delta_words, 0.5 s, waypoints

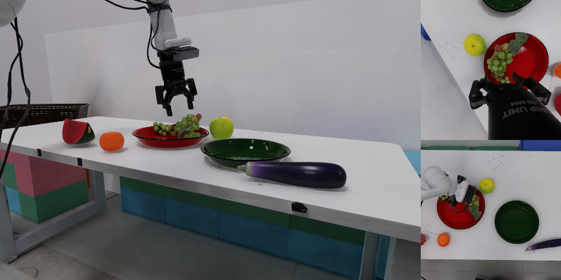R -100 111 926, 16 98 10, -73 18 -66, 83. Camera 203, 0 22 98, 100 0 0

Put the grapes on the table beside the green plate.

R right 7 down 54 away 5 cw 1 open 1
